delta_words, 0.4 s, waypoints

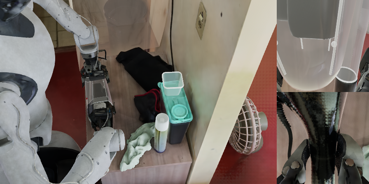R -121 1208 704, -9 83 55, 99 0 16, 38. L -197 1209 990, 13 91 -39, -98 5 -20, 110. Camera 1257, 0 79 62, 100 0 0

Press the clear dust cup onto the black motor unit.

R right 1 up 2 away 1 tipaway 0 close 38 L left 2 down 2 near 1 tipaway 1 close 33
